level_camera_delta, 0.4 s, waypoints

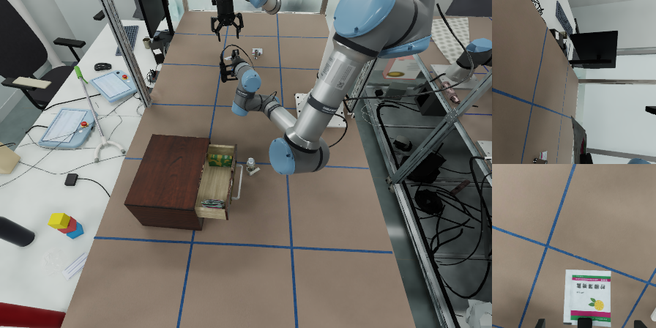R -80 641 1179, 8 97 -25, 96 0 29, 88. L -60 706 1122, -28 26 92, -8 -97 25, 1. Camera 1008, 0 82 58, 100 0 0

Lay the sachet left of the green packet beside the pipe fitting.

R512583482500500500500 L500499502500500500499
